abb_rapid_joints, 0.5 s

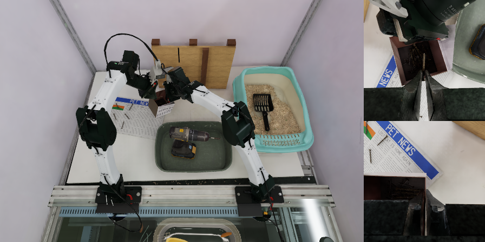R joints 39 133 115 -23 -6 14, 459 102 122, 52 56 -64, 55 -80 -25, 3. L joints -10 114 109 -65 39 54, 412 148 192, 16 -67 -73, -95 -30 7, 5. Camera -177 -3 949, 51 3 -86, 0 -100 -3
T_ROB_R: MoveAbsJ [39.0,132.7,115.3,-22.9,-6.3,14.2], vmax, fine, tool0;
T_ROB_R: g_MoveTo 2.9;
T_ROB_L: MoveAbsJ [-10.2,114.3,109.2,-65.1,38.9,53.7], vmax, fine, tool0;
T_ROB_L: g_MoveTo 5.1;

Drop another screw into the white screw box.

T_ROB_R: g_MoveTo 0.0;
T_ROB_L: MoveAbsJ [-11.5,112.0,106.7,-58.4,36.5,48.4], vmax, fine, tool0;
T_ROB_L: g_MoveTo 0.0;
